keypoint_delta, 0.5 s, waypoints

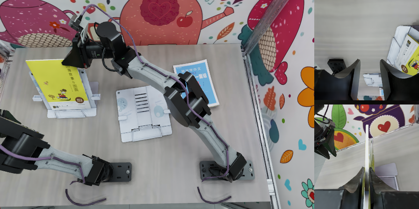R -320 588 380, -100 -1 -4, -4 43 90, 7. L -495 665 158, 2 100 -1, -4 1 100, 35. Camera 810, -1 94 35, 100 1 0

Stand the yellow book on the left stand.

R500505501499500506500496493 L500500500499500496499500505
